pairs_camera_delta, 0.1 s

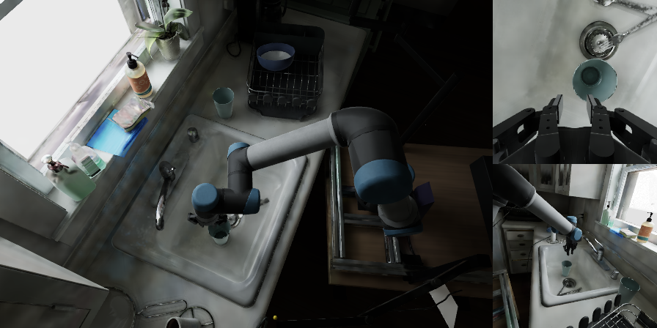R -137 215 1135, -8 44 90, 100 7 5, 32. Camera 1142, 0 -45 -89

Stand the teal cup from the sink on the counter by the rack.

position x=+66 y=+29 z=+49 rotation rx=-0.5 ry=+2.4 rz=+11.6 grip=+1
